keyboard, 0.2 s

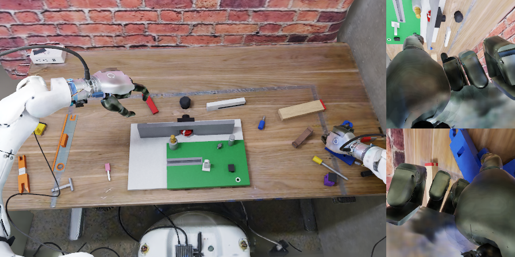R 562 1094 556, 32 87 38, 76 0 -64, 51, tips 39 -131 243, 40 -193 243, 32 -140 150, 53 -143 142, 67 -149 120. L -171 813 527, 38 92 -6, 53 -17 83, 45, tips -9 140 240, -10 197 238, 4 149 142, 22 154 132, 41 162 118. Camera 1123, 0 88 48, 100 0 0

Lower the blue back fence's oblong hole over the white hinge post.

R> d1 f4 w1 z3 L> x1
